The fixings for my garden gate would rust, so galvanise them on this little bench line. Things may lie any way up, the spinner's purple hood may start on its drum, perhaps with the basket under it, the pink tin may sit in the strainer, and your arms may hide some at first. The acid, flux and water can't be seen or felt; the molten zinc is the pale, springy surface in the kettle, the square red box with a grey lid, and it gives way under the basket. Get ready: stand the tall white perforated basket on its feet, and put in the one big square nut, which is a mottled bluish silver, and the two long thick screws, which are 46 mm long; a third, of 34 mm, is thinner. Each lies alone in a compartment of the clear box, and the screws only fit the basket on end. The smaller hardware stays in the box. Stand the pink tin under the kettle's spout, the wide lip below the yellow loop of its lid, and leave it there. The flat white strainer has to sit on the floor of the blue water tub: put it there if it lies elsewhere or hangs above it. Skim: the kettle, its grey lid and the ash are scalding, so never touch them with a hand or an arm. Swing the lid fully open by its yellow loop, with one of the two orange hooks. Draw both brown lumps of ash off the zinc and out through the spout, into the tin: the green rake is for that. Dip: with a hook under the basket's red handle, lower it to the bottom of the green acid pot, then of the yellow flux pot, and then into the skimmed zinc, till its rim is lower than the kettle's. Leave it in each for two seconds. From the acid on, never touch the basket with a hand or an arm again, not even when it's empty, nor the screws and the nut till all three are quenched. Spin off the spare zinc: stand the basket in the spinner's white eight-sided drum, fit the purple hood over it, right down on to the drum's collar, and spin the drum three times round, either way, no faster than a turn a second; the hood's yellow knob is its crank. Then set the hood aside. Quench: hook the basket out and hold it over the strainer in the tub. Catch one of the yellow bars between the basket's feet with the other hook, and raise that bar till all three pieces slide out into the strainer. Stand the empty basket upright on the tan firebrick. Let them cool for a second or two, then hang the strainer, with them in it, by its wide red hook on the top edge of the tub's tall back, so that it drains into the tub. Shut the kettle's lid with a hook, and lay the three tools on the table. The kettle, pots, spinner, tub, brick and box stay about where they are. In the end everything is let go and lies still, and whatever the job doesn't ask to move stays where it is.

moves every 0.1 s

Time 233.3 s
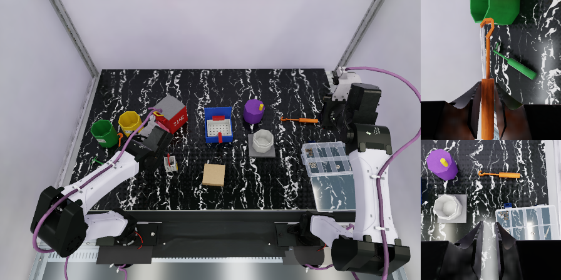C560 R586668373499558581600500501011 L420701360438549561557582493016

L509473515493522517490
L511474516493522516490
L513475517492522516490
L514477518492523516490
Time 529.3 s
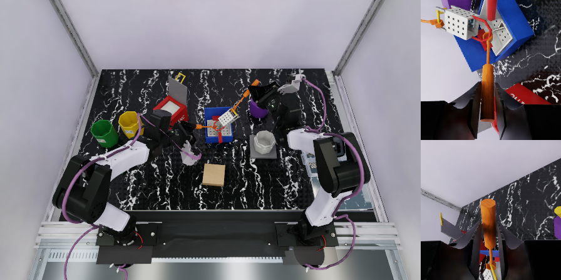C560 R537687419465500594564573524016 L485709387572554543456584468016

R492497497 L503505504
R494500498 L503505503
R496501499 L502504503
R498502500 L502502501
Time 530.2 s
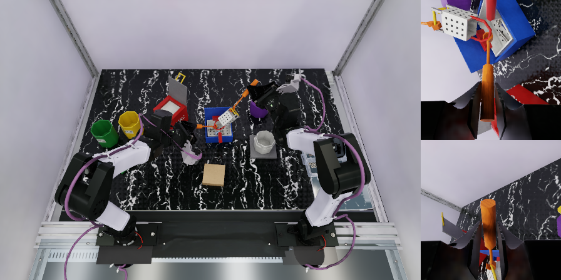C560 R536687419465500594564573524016 L485711389572554543456584469016

R498501499
R498501499
hold
hold
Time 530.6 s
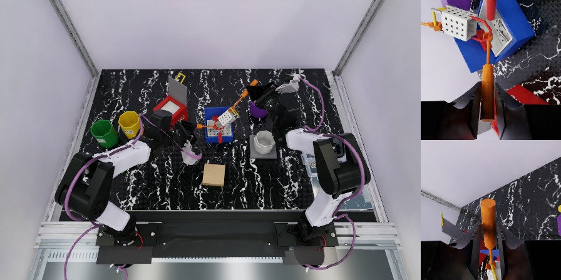C560 R536687419466501594565573523016 L485711389572554543456584469016

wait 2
R504503502
R508506504 L500499500
R513511506 L500494500
R516516507 L501489501
R519520509 L501484501
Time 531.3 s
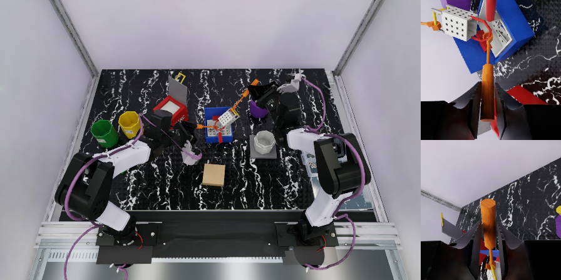C560 R537687420466500594564573523016 L485711388573554542456584468016

R520524510 L501479503501500499490
R518524509 L501473503
R517521508 L500469502
R513517506 L500466501
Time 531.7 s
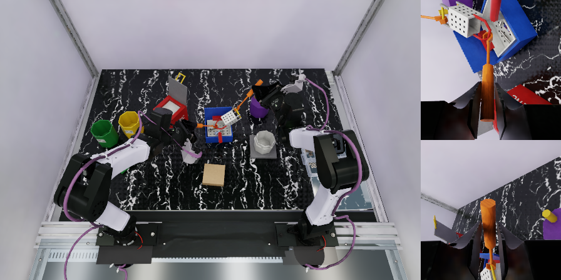C560 R541690422466500594565573523016 L486708388573554542456584468016

R511515505 L500464501
R508516504 L500464501
R506516503 L500465501
R504516502 L499464501
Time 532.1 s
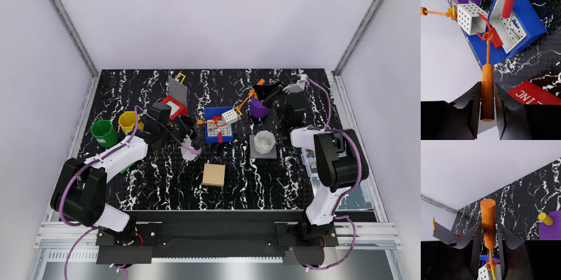C560 R543690423466500594564573523016 L486702388573554542456584468016

R503516502 L499464500
R502518500 L499464500
R500520498498499499490 L499464500502500500490
R498522497 L499464500
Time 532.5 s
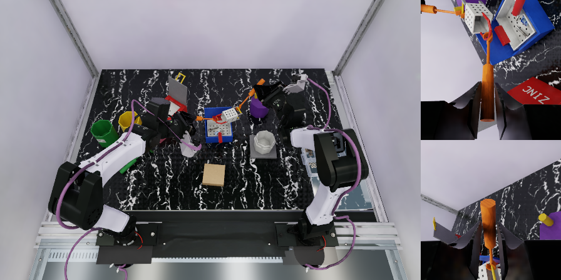C560 R543690423466499594564573524016 L486696389573555542456584468016

R497524496497500499490 L499464500
R495525494497501499490 L499464499
R492526493496501499490 L499464498
R488524492497500499490 L499464498
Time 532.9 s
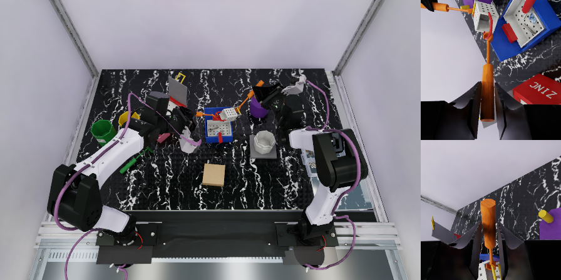C560 R542691422467500595565573523016 L486690389573555542456584468016

R486521491 L498464498
R484520490 L498466498
R484520489 L498470497
R484521490 L498475497
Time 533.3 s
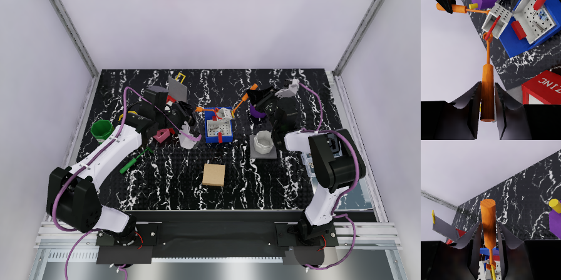C560 R536693419466501594565573523016 L486684389573554542456584469016

R486522490 L497478497
R487521491 L497480497
R488522491 L497480497
R488521492 L498479497
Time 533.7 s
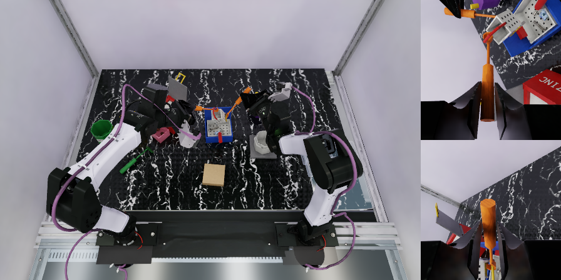C560 R530694416465500594564573524016 L486682389573555542456584468016

R488519491 L498478497
R490517493 L498479498
R492515493 L498480498
R499519495 L498482497
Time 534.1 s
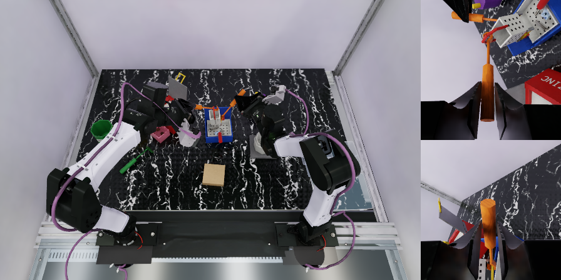C560 R525695414465500594564573524016 L486681389573555542456584468016

R504523495500503500490 L498484497
R507525495500503500490 L498483497
R508526495500503500490 L498481498
R503525496 L498479498502500500490
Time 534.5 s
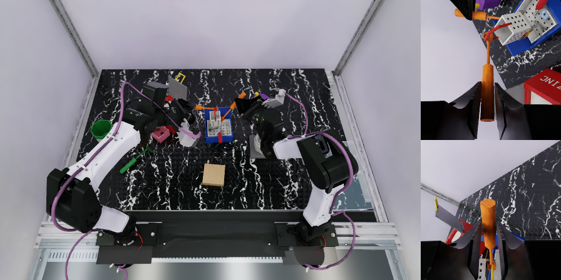C560 R526697413466500594565573523016 L486681389573555541455583467016

R500522496 L498477498
R499521497499500499490 L498476498
R500524497 L498478498
R511522501497502499490 L498480498
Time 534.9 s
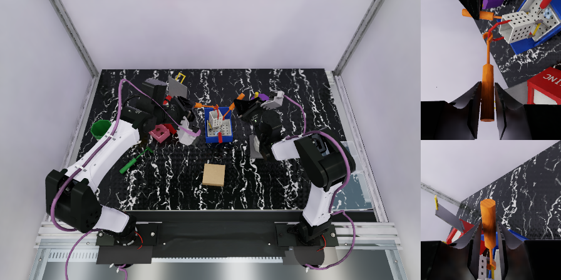C560 R524698412466498594564573524016 L486678389573555541455583467016

R520521504497504499490 L498481498
R525520505497505498490 L499483499
R527519505497506498490 L499485499
R528519505497506498490 L499485500
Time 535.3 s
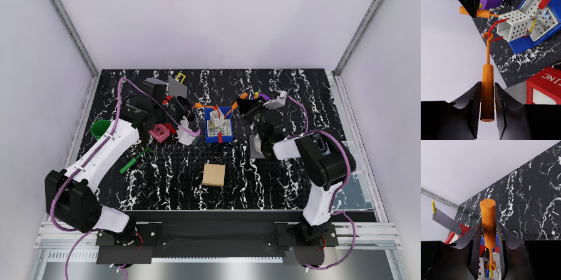C560 R528698414469498595565573522016 L486677388572556541455583467016

R525518504497506499490 L499484500
R520517502498504499490 L499484500
R519516501498504499490 L499484500
R519516501498504498490 L499484500
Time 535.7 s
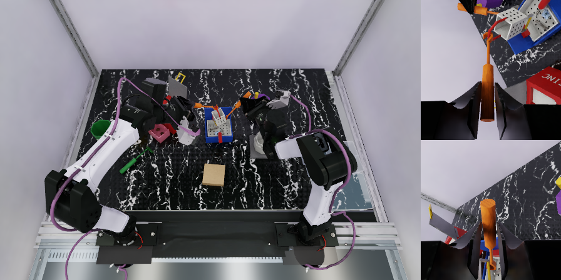C560 R531698415471498596565573521016 L485677388572556541455583467016

R520516502498504498490 L500485500
R519516501498504498490 L499487500
R514516500498503498490 L499492499
R509516498497502498490 L498496499
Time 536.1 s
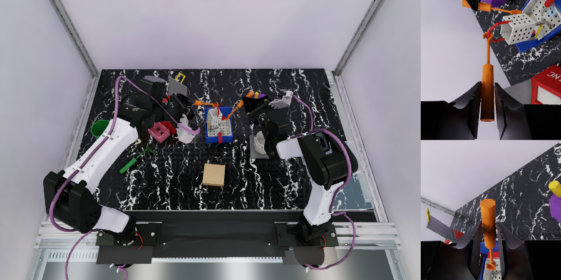C560 R533699416473498596565573519016 L486674388573555542455584469016

R507515498498501498490 L499497499
R507516498498501498490
R508515498498501498490
R508516498498501498490
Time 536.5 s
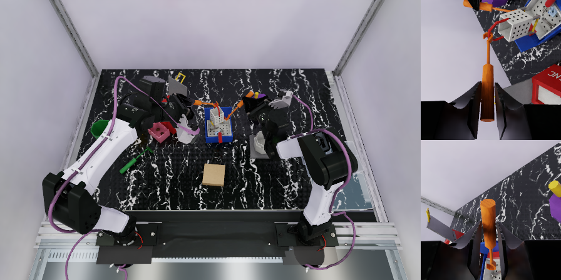C560 R533699416473498596565573519016 L485673388573554542455584469016

R508516498498501498490
R508515498498502498490
R507515499498502498490
R506512500498501498490
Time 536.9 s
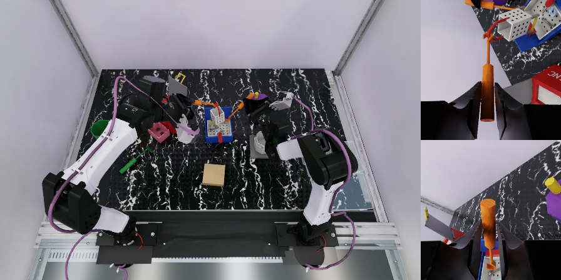C560 R534700415473499596565573519016 L485673388573554542455584469016

R505510501
R503507501
R501504500
hold
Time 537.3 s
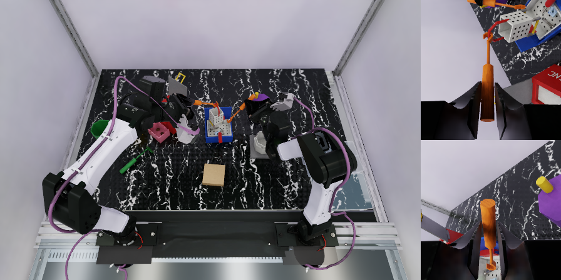C560 R535702415475500597566573517016 L485673388573554542455584469016

hold
hold
hold
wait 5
R506501496494500499490 L500496494499499501490
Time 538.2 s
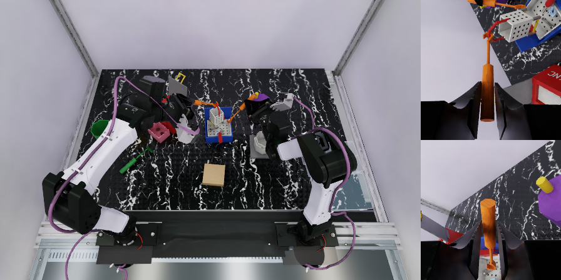C560 R535702415474500597567572517016 L485673388573554542455584469016

R512502492488499497490 L500492488499498502490
R519500482481501495490 L496492479499496504490
R524492474478503495490 L493493471498494506490
R521484467477505495490 L490499462497492507490
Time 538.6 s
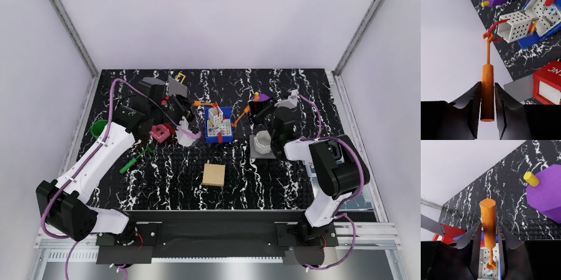C560 R540700411475513596570571508016 L485669383570555545453584471016

R517487463476506495490 L489506456495490509490
R513500472478505496490 L489514467493491507490
R512506471477506495490 L489522466492490507490
R513506468477507495490 L489528466492489508490
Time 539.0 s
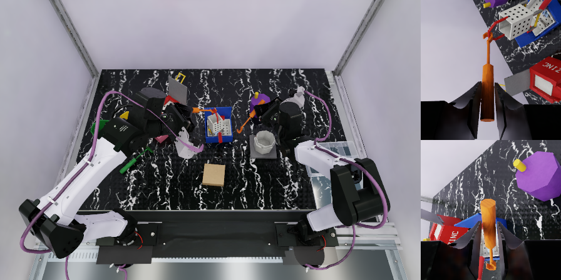C560 R543698402479531593573568494016 L485664371567556549452583470016

R511503472481507496490 L491529472493490508490
R511495470483507497490 L493526467494491507490
R512493469483507497490 L490526468496490506490
R511496474484507497490 L490528474495491506490
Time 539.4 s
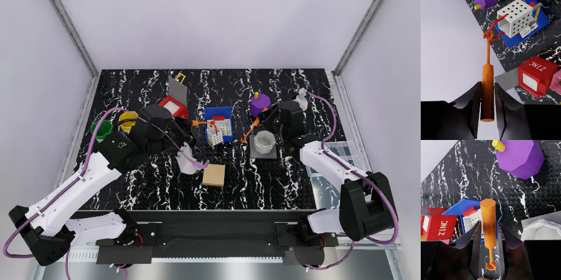C560 R546699395483545588576563482016 L485666362563559551451581468016

R512497471483507496490 L492532469495492507490
R512499469483508496490 L492533471496491507490
R511499471485507497490 L492534476496491507490
R513500468484508496490 L495539473496494507490
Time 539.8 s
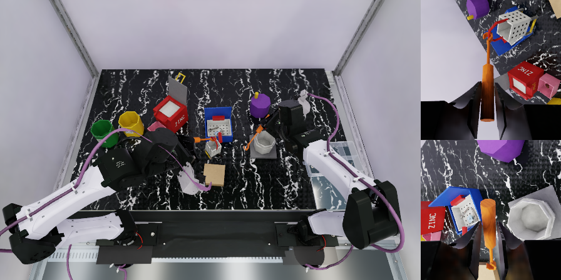C560 R548700387488560579577556470016 L486671349562561550448579467016

R515501466482508496490 L494540476496493507490
R512499473486508496490 L494535483497494506490
R513503470484508496490 L499535484498497505490
R514507466483508495490 L500533488499498504490
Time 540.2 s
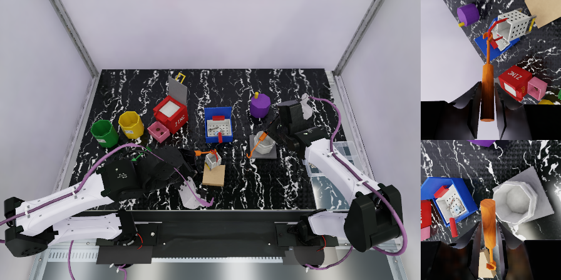C560 R551703380493571570578548459016 L487678341560564548445576466016

R516512462480509494490 L501535490499498504490
R517516461478509493490 L502532492499499503490
R517520460477510493490 L499525500500496502490
R517523460477510492490 L498519503500495501490
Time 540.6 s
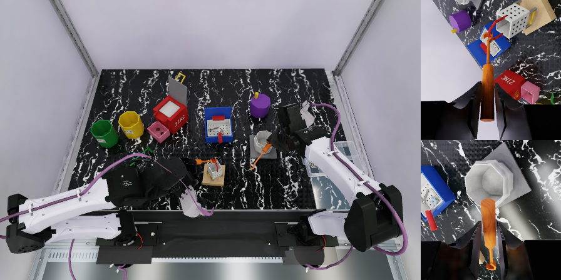C560 R554708371499583556577536447016 L487685338559566546443575466016

R517529461477509492490 L498514504500496501490
R517533460477509492490 L498511504500496502490
R515527467482507493490 L498511504500497502490
R514531465481507493490 L498512503500497503490
